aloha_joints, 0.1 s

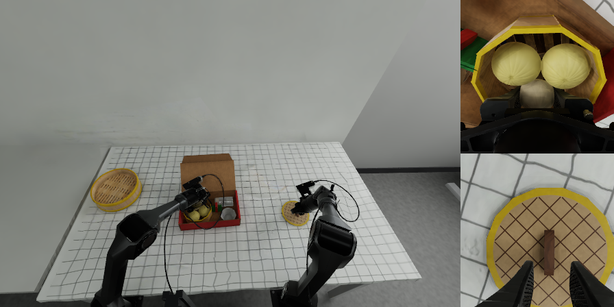R joints -28 101 -62 19 46 -57, 342 -415 56, 26 10 -96, 33 -94 0, 27. L joints -41 123 -92 22 58 -83, 395 72 32, 28 17 -94, -54 84 -1, 44. Camera -94 -61 910, 68 -4 -73, -4 -100 2
[-0.709, 2.145, -1.614, 0.388, 1.019, -1.450, 0.44, -0.484, 1.766, -1.091, 0.324, 0.797, -0.988, 0.27]

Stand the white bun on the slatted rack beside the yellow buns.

[-0.707, 2.144, -1.612, 0.386, 1.025, -1.445, 0.42, -0.484, 1.766, -1.091, 0.324, 0.797, -0.988, 0.29]
